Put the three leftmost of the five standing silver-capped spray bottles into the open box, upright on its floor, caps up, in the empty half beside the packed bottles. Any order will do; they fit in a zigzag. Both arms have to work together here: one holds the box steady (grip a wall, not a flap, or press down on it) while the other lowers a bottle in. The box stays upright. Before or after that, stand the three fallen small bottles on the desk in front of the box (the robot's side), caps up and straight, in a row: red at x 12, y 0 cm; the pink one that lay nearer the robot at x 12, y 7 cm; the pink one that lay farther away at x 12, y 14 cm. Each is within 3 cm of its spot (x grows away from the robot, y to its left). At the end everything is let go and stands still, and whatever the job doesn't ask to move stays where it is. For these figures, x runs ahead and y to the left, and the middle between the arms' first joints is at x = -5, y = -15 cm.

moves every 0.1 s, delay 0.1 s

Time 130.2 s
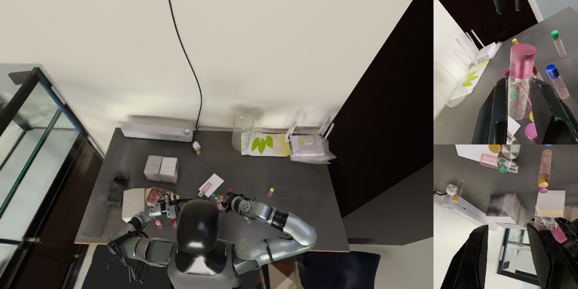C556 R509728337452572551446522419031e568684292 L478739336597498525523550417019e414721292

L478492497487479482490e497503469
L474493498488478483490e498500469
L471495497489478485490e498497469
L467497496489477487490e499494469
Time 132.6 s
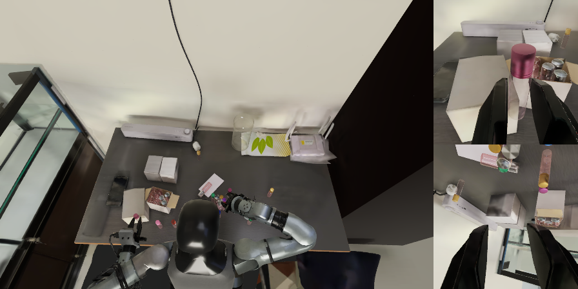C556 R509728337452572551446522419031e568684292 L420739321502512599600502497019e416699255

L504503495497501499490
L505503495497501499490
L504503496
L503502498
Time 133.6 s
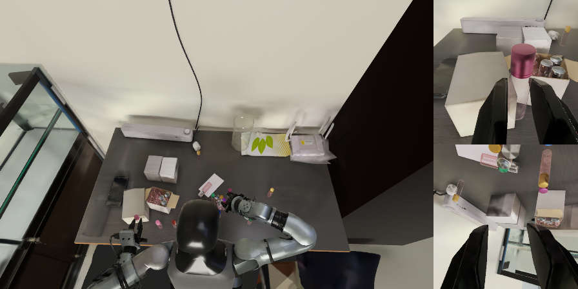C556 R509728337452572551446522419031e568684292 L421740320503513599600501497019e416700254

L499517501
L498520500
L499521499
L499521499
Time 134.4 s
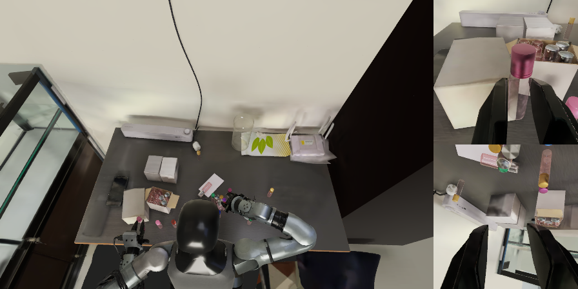C556 R509728337452572551446522419031e568684292 L421750321503513599600501497019e418710253

L498518500
L498517500
L498515500
L497514500
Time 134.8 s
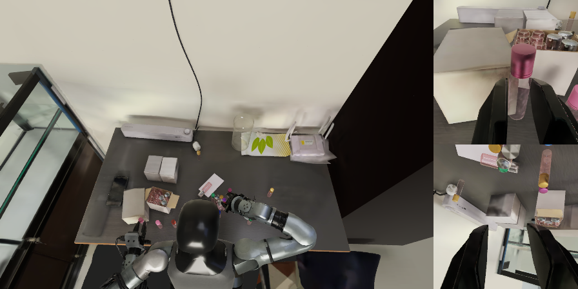C556 R509728337452572551446522419031e568684292 L422755321504513599600501496019e419714254

L497511500
L497510500
L497509500
L497509500
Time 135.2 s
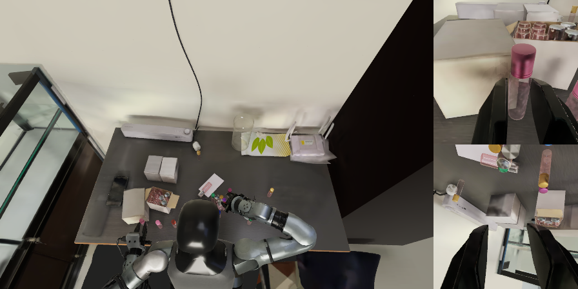C556 R509728337452572551446522419031e568684292 L421758321504513599600501496019e420717254

L497508500
L498507500
L497507500
L497506500
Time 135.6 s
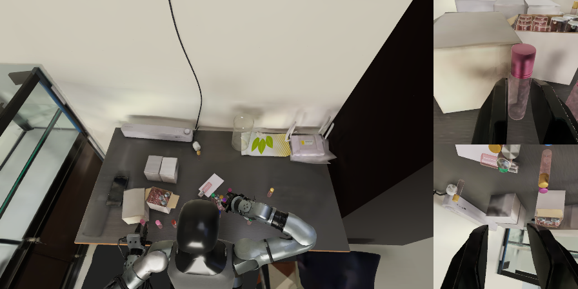C556 R509728337452572551446522419031e568684292 L422761321504514599600501496019e421720254

L497506501
L497505501
L497506501
L497506500
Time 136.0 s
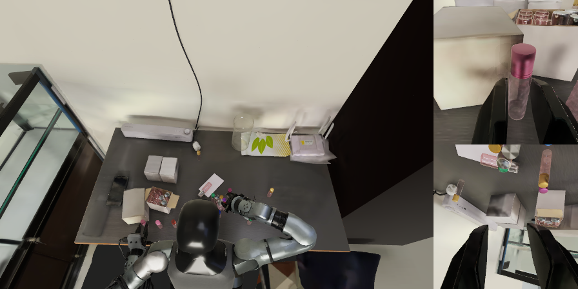C556 R509728337452572551446522419031e568684292 L421763321504514599600501496019e422722254

L497506500
L497505500
L497505501
L497504501
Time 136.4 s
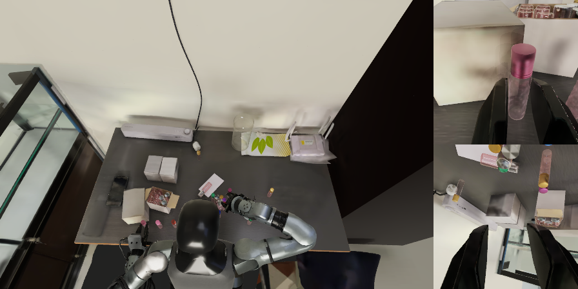C556 R509728337452572551446522419031e568684292 L421765321504514599600500496019e422723255

L497502501
L497501500
L497501500
L497501500
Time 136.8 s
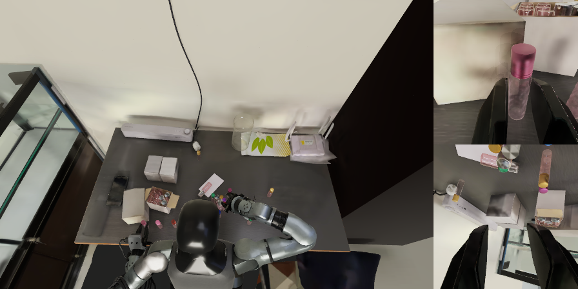C556 R509728337452572551446522419031e568684292 L421765322504514599600501496019e423724255

L498501501
L498500500
hold
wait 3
L500500500500500500520
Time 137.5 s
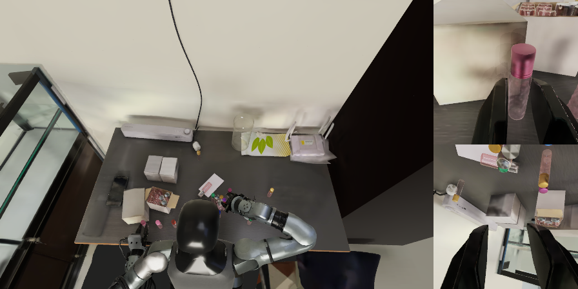C556 R509728337452572551446522419031e568684292 L421765322504514599600501496019e423724255

L500500500500500500520
L500500500500500500515
hold
hold
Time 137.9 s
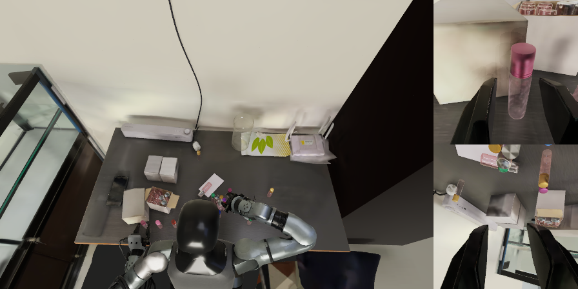C556 R509728337452572551446522419031e568684292 L421766322503514599600501496038e422723255

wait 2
L500494500
L500488500
L501483501
L502481503
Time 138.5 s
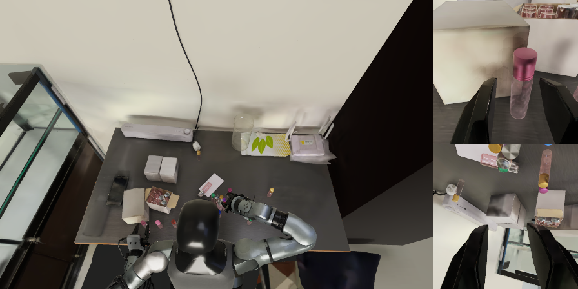C556 R509728337452572551446522419031e568684292 L420763321502515599600501497038e421720254

L503480503
L503480503
L503481503
L503485503
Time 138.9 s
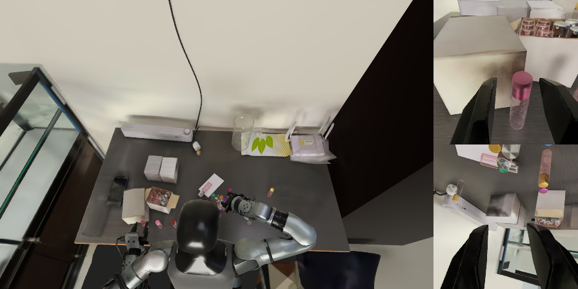C556 R509728337452572551446522419031e568684292 L420757321502515599600501497038e419715254

L502485501
L502484499
L502481498
L502484500503501499500
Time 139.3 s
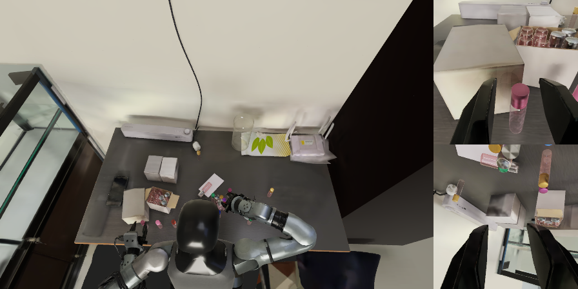C556 R509728337452572551446522419031e568684292 L420753320502516599600501497038e418711254

L502484498503501499500
L501485494
L501483492
L501482493
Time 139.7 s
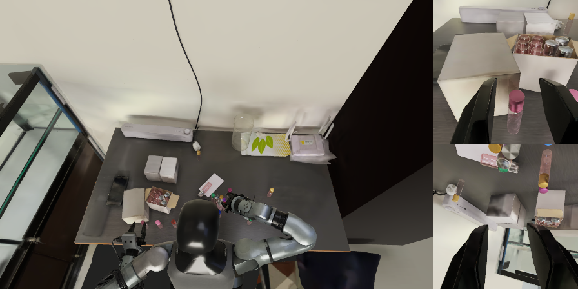C556 R509728337452572551446522419031e568684292 L421748318503516599600500497038e417705253

L501483493
L501488496
L501492500
L501496501
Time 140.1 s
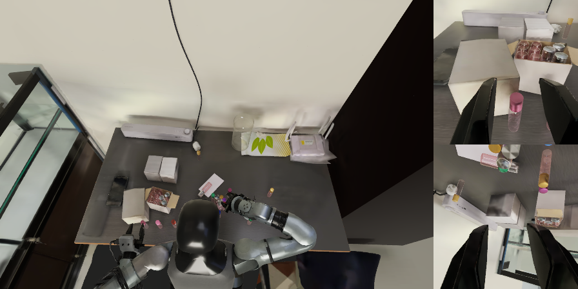C556 R509728337452572551446522419031e568684292 L420745316502515599600500497038e417702252

L501497501
L501498500
hold
hold
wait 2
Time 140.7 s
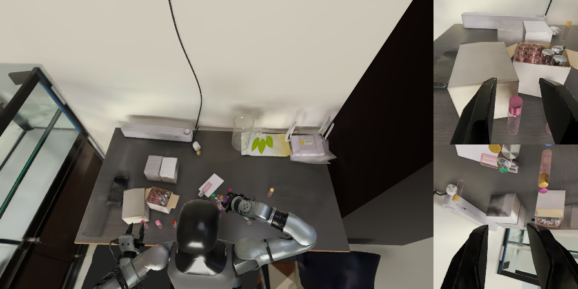C556 R509728337452572551446522419031e568684292 L420744316503514599600500497038e417702252

hold
hold
hold
hold
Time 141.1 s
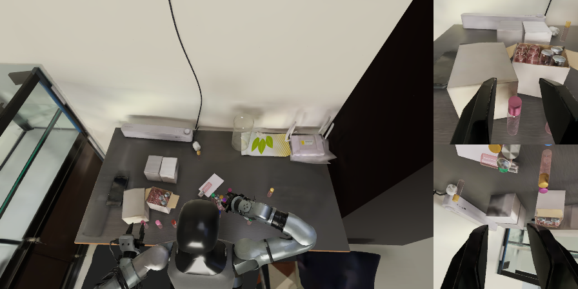C556 R509728337452572551446522419031e568684292 L421744316503514599600500497038e417702252

hold
hold
hold
hold
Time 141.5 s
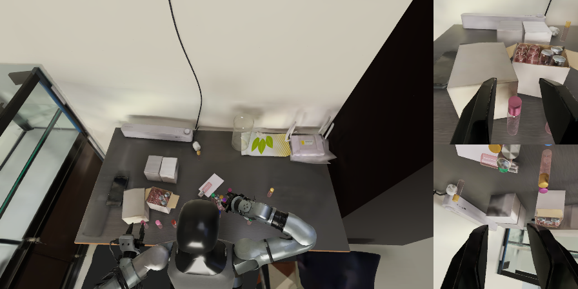C556 R509728337452572551446522419031e568684292 L421744316503514599600500497038e417702252

hold
hold
hold
hold
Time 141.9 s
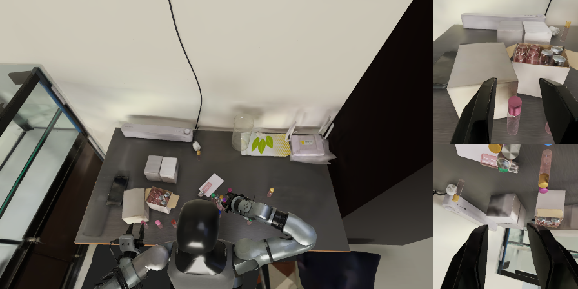C556 R509728337452572551446522419031e568684292 L421744316503514599600500497038e417702252

done
